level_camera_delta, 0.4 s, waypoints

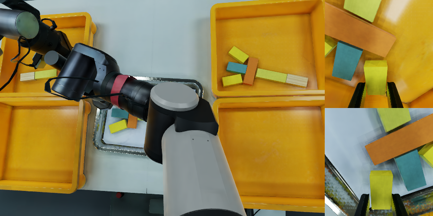R -264 686 167, -1 100 0, -52 -1 -86, 29. L -433 688 327, 12 99 7, -48 -1 88, 28. Camera 720, -15 97 17, 99 15 0

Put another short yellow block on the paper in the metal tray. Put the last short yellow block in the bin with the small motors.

R504510493500500500471 L497509496500500500472
